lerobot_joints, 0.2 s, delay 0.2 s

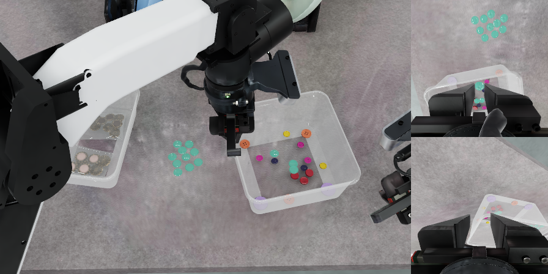R joints 8 46 35 -52 -9 -18, 187 -243 113, 42 22 -88, -48 88 0, 29. L joints -49 126 115 -76 2 42, 285 -33 103, -2 -7 -100, 100 -2 -2, 13. Camera -116 -11 717, 54 3 -84, 0 -100 -3
{"right_j1.pos": 8.5, "right_j2.pos": 45.8, "right_j3.pos": 34.9, "right_j4.pos": -52.4, "right_j5.pos": -9.4, "right_j6.pos": -18.0, "right_grip.pos": 31, "left_j1.pos": -48.6, "left_j2.pos": 125.9, "left_j3.pos": 114.7, "left_j4.pos": -76.1, "left_j5.pos": 2.3, "left_j6.pos": 42.4, "left_grip.pos": 14}

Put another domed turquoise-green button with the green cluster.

{"right_j1.pos": 8.5, "right_j2.pos": 45.8, "right_j3.pos": 34.9, "right_j4.pos": -52.4, "right_j5.pos": -9.4, "right_j6.pos": -18.0, "right_grip.pos": 32, "left_j1.pos": -42.0, "left_j2.pos": 115.3, "left_j3.pos": 98.1, "left_j4.pos": -70.0, "left_j5.pos": 2.2, "left_j6.pos": 36.3, "left_grip.pos": 0}
